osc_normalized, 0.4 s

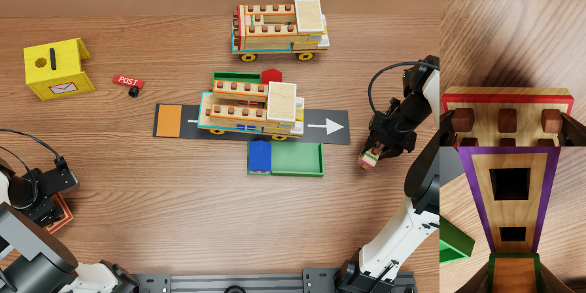R 290 -329 81, -32 29 -90, -56 -82 -7, 31. L 194 420 59, 1 -12 -99, -83 -56 6, 77. Camera 18 44 908, 34 -2 -94, -3 -100 1

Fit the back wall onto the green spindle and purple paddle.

[-0.046, 0.183, 0.081, 0.096, 0.011, -0.200, 0.62, 0.005, -0.249, 0.120, -0.131, -0.070, -0.058, -0.35]
